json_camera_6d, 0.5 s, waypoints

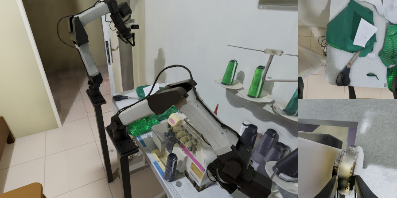R 274 283 652, 27 42 86, 58 64 -50, 21. L -124 -364 1134, 40 66 63, 50 42 -76, 98. Camera 659, 0 -86 -51
{"right": {"position": [0.274, 0.283, 0.652], "rotation": [0.767, -0.639, 0.067, 0.580, 0.644, -0.498], "gripper": 0.021}, "left": {"position": [-0.124, -0.364, 1.134], "rotation": [0.768, -0.618, 0.168, 0.503, 0.419, -0.756], "gripper": 0.098}}

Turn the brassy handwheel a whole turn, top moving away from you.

{"right": {"position": [0.277, 0.283, 0.653], "rotation": [0.845, -0.499, 0.194, 0.520, 0.679, -0.519], "gripper": 0.007}, "left": {"position": [-0.124, -0.364, 1.134], "rotation": [0.768, -0.618, 0.168, 0.503, 0.419, -0.756], "gripper": 0.098}}
